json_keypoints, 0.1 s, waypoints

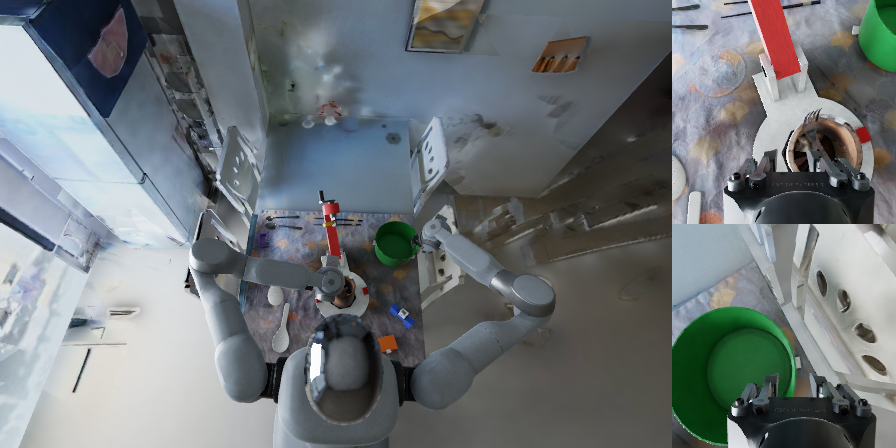R 558 -329 130, 27 -4 -96, -48 -87 -10, 38. L 384 24 149, 34 -5 -94, -13 -99 0, 36. Camera -87 26 1425, 50 -1 -87, 3 -100 2
{"right": {"points": [525.2, -324.2, 245.5, 571.6, -303.7, 132.9, 543.6, -354.1, 127.2]}, "left": {"points": [342.8, 29.4, 261.4, 380.2, -3.8, 148.8, 387.6, 51.8, 148.8]}}

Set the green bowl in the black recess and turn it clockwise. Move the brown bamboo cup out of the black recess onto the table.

{"right": {"points": [526.8, -325.2, 235.3, 572.0, -306.8, 122.5, 546.4, -352.9, 117.2]}, "left": {"points": [344.5, 28.3, 251.3, 383.2, -5.4, 139.3, 390.3, 50.0, 139.0]}}
